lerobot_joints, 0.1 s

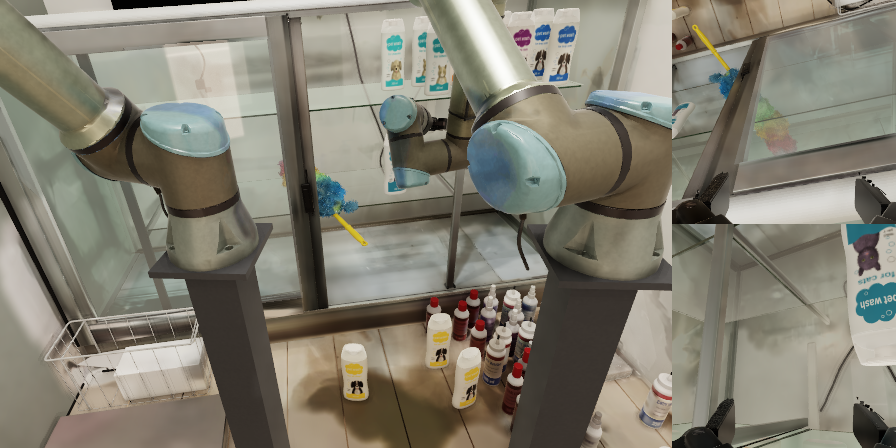R joints 113 -38 122 -239 -127 16, 572 -87 723, 90 -25 -34, 27 96 0, 82. L joints 72 -126 112 -103 -82 -15, 374 364 1096, 46 0 -89, 1 100 1, 88. Camera -566 2 1048, 86 14 -48, 12 -99 -6
{"right_j1.pos": 113.5, "right_j2.pos": -38.2, "right_j3.pos": 121.8, "right_j4.pos": -238.7, "right_j5.pos": -126.8, "right_j6.pos": 16.1, "right_grip.pos": 93, "left_j1.pos": 72.3, "left_j2.pos": -125.7, "left_j3.pos": 111.8, "left_j4.pos": -102.5, "left_j5.pos": -82.2, "left_j6.pos": -14.8, "left_grip.pos": 100}

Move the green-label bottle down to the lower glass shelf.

{"right_j1.pos": 113.6, "right_j2.pos": -48.2, "right_j3.pos": 123.9, "right_j4.pos": -230.8, "right_j5.pos": -128.1, "right_j6.pos": 16.9, "right_grip.pos": 93, "left_j1.pos": 72.3, "left_j2.pos": -125.7, "left_j3.pos": 111.8, "left_j4.pos": -102.5, "left_j5.pos": -82.2, "left_j6.pos": -14.8, "left_grip.pos": 100}
